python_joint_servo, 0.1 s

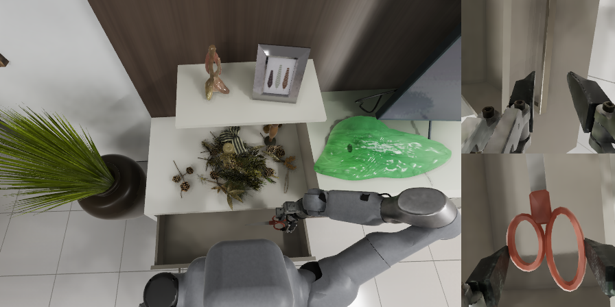R joints 78 40 -148 130 55 -14 -23, 241 -202 52, -9 29 -95, 100 4 -8, 68. L joints 154 -68 -27 -113 76 0 -35, -1 223 -47, 77 -16 -62, -63 -7 -77, 30. Camera 64 25 1258, 40 -1 -91, -3 -100 -1
right.servo_j([1.369, 0.695, -2.579, 2.269, 0.962, -0.252, -0.398])
right.gripper.move(0.068)
left.servo_j([2.682, -1.189, -0.473, -1.969, 1.327, -0.003, -0.605])
left.gripper.move(0.030)

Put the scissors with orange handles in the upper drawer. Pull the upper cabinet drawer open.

right.servo_j([1.243, 0.726, -2.518, 2.345, 0.882, -0.252, -0.356])
right.gripper.move(0.028)
left.servo_j([2.819, -1.102, -0.571, -2.136, 1.058, -0.124, -0.510])
